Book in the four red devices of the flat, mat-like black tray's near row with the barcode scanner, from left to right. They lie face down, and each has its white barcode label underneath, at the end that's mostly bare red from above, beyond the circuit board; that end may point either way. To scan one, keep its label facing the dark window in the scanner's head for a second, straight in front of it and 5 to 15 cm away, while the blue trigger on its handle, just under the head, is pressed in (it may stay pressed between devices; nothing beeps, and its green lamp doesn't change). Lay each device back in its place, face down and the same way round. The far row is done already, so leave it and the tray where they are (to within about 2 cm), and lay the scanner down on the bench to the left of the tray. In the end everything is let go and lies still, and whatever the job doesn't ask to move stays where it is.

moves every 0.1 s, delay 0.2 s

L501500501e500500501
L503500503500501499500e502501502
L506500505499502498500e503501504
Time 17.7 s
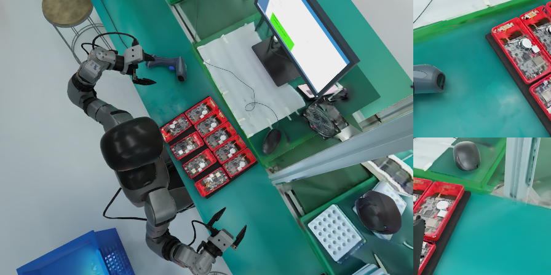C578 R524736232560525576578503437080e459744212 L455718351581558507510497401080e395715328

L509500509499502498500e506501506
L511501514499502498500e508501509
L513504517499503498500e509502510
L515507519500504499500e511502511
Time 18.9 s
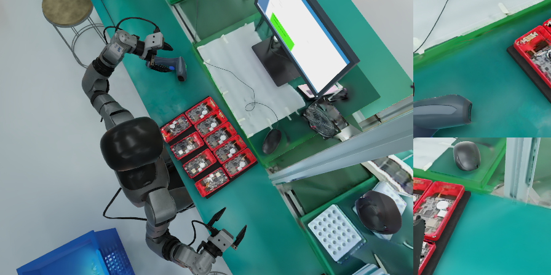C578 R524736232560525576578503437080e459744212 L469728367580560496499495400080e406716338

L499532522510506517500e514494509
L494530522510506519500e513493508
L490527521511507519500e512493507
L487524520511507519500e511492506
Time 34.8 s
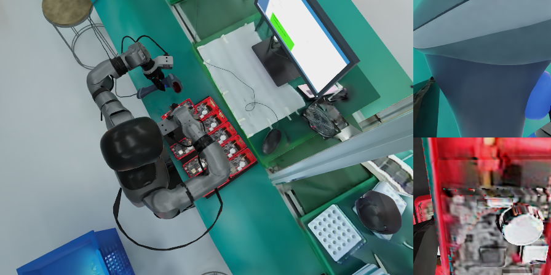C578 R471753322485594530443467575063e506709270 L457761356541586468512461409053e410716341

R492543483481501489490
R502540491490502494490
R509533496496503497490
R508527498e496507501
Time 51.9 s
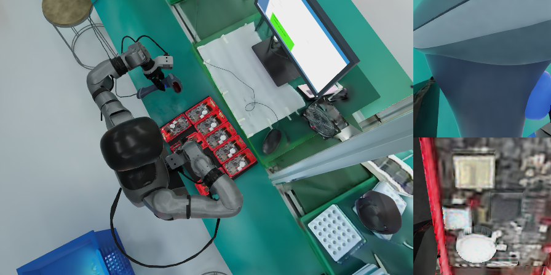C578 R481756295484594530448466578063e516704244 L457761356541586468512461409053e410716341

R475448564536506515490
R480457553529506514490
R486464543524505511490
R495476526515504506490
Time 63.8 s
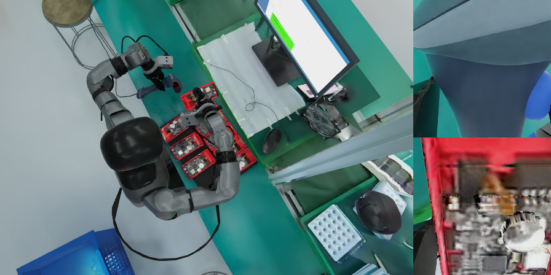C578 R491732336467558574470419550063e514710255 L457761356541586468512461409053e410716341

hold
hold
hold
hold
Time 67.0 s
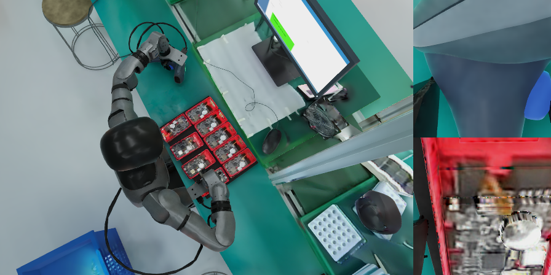C578 R503777261500600501447499585076e510713218 L464776387522598499453509412053e430722347

R499501498
hold
hold
L501500501501500500524
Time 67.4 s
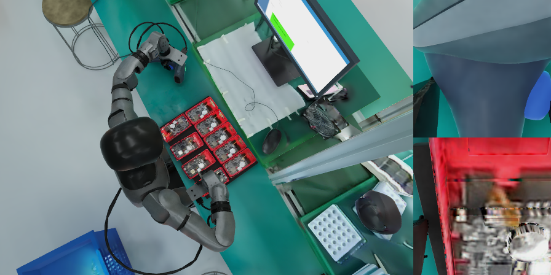C578 R503778260499600500447500585077e510713218 L464776387522598499453509412053e430722347

L501500501501500500524
L500500499500500500519
L499500496
L499500497
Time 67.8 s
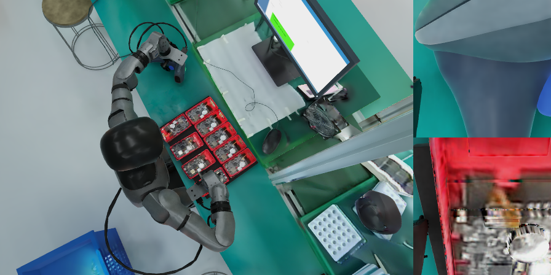C578 R503778260499600499447500585077e510713218 L464776388522597502453512412074e430722347

hold
hold
hold
hold
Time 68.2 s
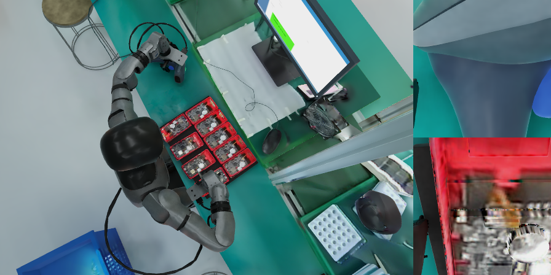C578 R503778260499600499447500585077e510712218 L464776388522598501453511412075e430721347

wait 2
R500488500 L497486500
R500477500 L494473499
R500463501 L492457499
R497457502 L493452496
R496461501 L494456496
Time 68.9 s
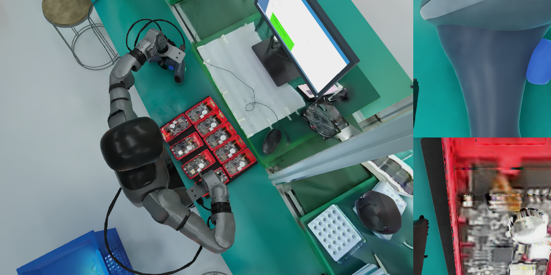C578 R503773260501600500447501585077e510710217 L462770388521598501453511412075e427718347

R495467501 L495465496
R497481501 L498481497
R498491501 L499492498
R499498501
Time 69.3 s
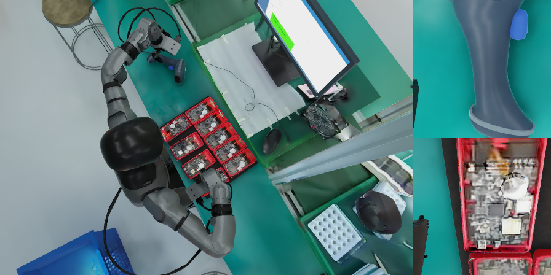C578 R503760260500600500447500585077e509703216 L459755388522598501453512412075e423711347

R500498501
R501498501
R500498501
R501499501
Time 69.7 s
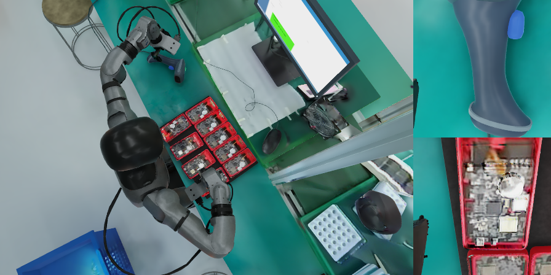C578 R502759260499600500446500584077e509702216 L459754388522597500453511412075e423710347

hold
hold
hold
hold
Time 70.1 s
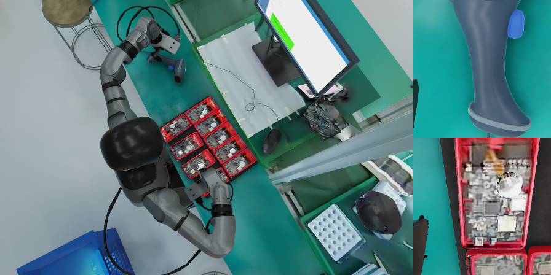C578 R502759260499600500446500584077e509702216 L459754388522597500453511412075e423710347

hold
hold
hold
hold
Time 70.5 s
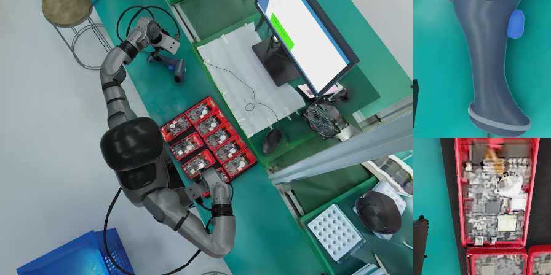C578 R502759260499600500446500584077e509702216 L459754388522597500453511412075e423710347

hold
hold
hold
hold
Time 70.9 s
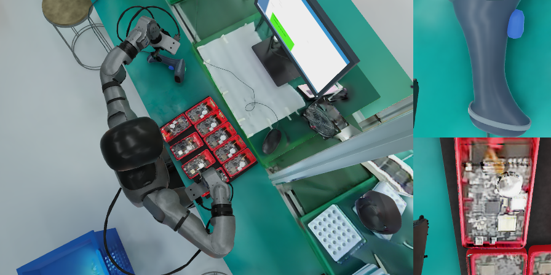C578 R502759260499600500446500584077e509702216 L459754388522597500453511412075e423710347

done
